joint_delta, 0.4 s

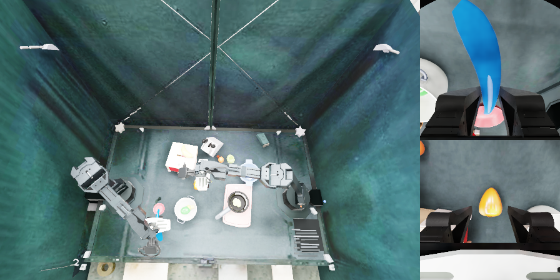R joints -9 31 -29 0 89 -6, 57 31 122, 0 -1 -100, -100 0 0, 54. L joints -42 -6 31 12 78 39, -138 249 82, 30 2 -95, -8 100 0, 20. Camera -239 21 1207, 43 -1 -90, 3 -100 3

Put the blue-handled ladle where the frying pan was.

R500500500500500500501 L574562375514547578480
